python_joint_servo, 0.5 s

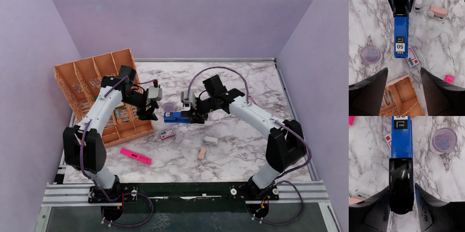R joints 30 97 75 -37 -39 -46, 298 -32 133, 3 74 -67, 100 -5 -1, 37. L joints -14 95 83 -64 54 72, 299 114 183, -4 -82 -56, -100 4 2, 56. Camera -146 58 961, 48 -2 -88, -2 -100 2
right.servo_j([0.529, 1.690, 1.300, -0.642, -0.680, -0.798])
right.gripper.move(0.037)
left.servo_j([-0.246, 1.650, 1.449, -1.115, 0.943, 1.254])
left.gripper.move(0.056)

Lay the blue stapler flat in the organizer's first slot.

right.servo_j([0.528, 1.692, 1.303, -0.645, -0.671, -0.800])
right.gripper.move(0.000)
left.servo_j([-0.313, 1.682, 1.354, -0.906, 0.951, 1.163])
left.gripper.move(0.055)
